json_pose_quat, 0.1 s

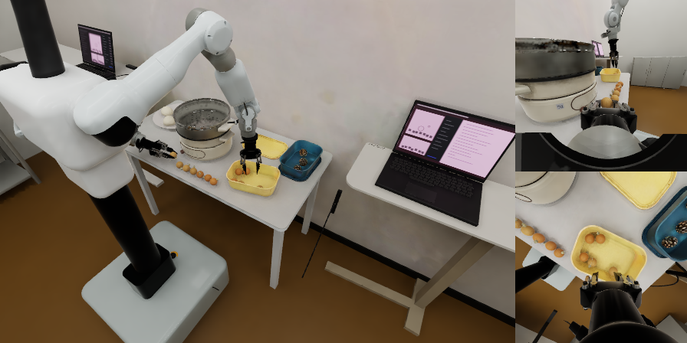R 451 -320 105, -11 -11 -99, 65 -76 1, 49. L 371 115 61, 34 -89 -31, -93 -36 -1, 36. Camera -252 -836 913, 61 42 -68, 57 -82 0
{"right": {"position": [0.451, -0.320, 0.105], "rotation": [0.031, 0.935, 0.346, -0.069], "gripper": 0.049}, "left": {"position": [0.371, 0.115, 0.061], "rotation": [0.330, 0.663, -0.462, 0.488], "gripper": 0.036}}

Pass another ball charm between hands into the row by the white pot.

{"right": {"position": [0.457, -0.333, 0.102], "rotation": [0.036, 0.934, 0.349, -0.071], "gripper": 0.050}, "left": {"position": [0.364, 0.117, 0.041], "rotation": [0.336, 0.662, -0.462, 0.485], "gripper": 0.024}}
